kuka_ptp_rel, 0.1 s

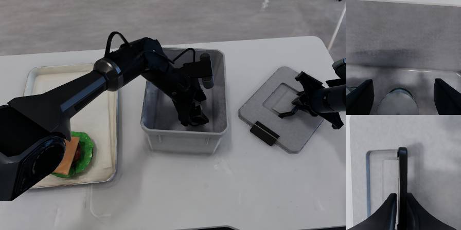R joints -20 101 -48 50 22 -11, 372 -374 42, 52 13 -85, -65 -58 -49, 8. L joints -38 135 -114 -36 57 72, 362 -117 68, -6 -59 -81, -100 8 2, 59. Camera 10 -15 609, 53 -5 -85, -9 -100 0

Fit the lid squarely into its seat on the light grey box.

R: PTP_REL {A1 0.11, A2 0.07, A3 0.01, A4 0.25, A5 -0.08, A6 -0.24}
R: GRIP(0.0)
L: PTP_REL {A1 0.00, A2 -0.15, A3 -0.22, A4 0.16, A5 0.33, A6 -0.26}
L: GRIP(61.6)
